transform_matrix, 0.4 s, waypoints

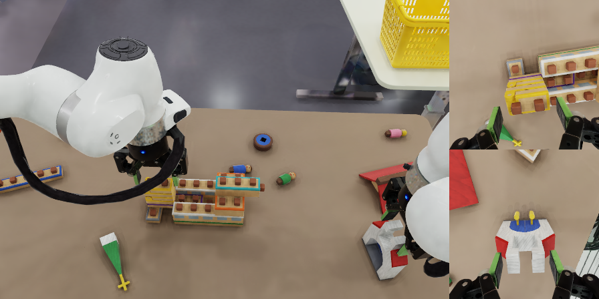R 343 -348 119, 1 0 -100, -98 -20 -1, 68. L 453 135 108, 0 1 -100, 0 -100 -1, 76. Camera 12 -32 778, 62 3 -78, 4 -100 0
right matrix: 0.198 -0.980 0.007 0.343 -0.980 -0.198 -0.005 -0.348 0.006 -0.006 -1.000 0.119; gripper: 0.068
left matrix: 1.000 0.003 0.001 0.453 0.003 -1.000 0.007 0.135 0.001 -0.007 -1.000 0.108; gripper: 0.076

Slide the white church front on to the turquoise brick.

right matrix: 0.200 -0.980 0.007 0.344 -0.980 -0.200 -0.005 -0.348 0.006 -0.006 -1.000 0.119; gripper: 0.069
left matrix: 1.000 0.002 -0.004 0.452 0.002 -1.000 0.004 0.135 -0.004 -0.004 -1.000 0.122; gripper: 0.075
